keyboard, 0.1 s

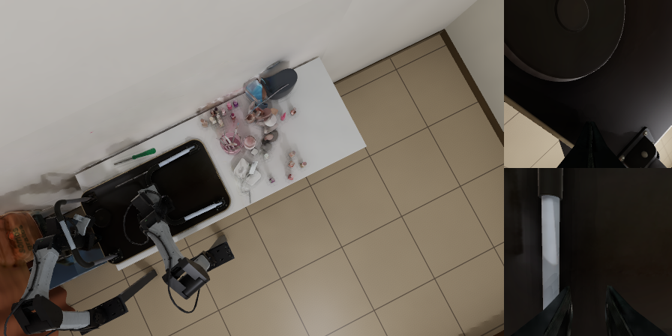R -352 1405 -13, -5 95 31, 86 -12 50, 30. L -631 1436 -165, 44 90 2, 89 -43 -13, 0. Camera 1466, 1 100 9, 100 -1 0

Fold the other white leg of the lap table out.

R> a5 s3 i1 L> f2
